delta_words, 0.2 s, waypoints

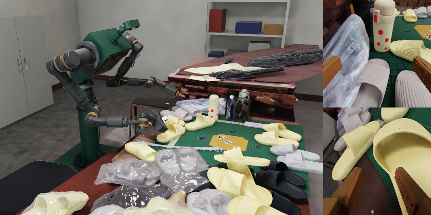R 15 763 1778, 42 51 75, 50 56 -66, 31. L 177 691 2178, 89 34 -32, -33 0 -94, 72. Camera 853, 0 34 94, 100 0 0

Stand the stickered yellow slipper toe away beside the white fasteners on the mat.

R right 6 down 4 away 10 tipright 1 close 1
